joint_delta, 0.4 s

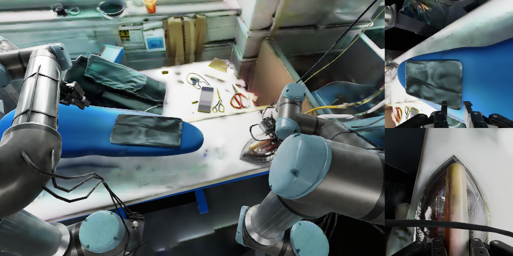R joints 75 -88 128 -129 -90 47, 432 -284 75, -1 0 -100, 88 48 -1, 30. L joints 112 -87 97 -84 -122 26, 417 462 286, -1 -58 -82, 0 82 -58, 26. Camera -126 40 972, 56 2 -83, 5 -100 1

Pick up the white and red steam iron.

R502461468570500503471 L500500500500500500501
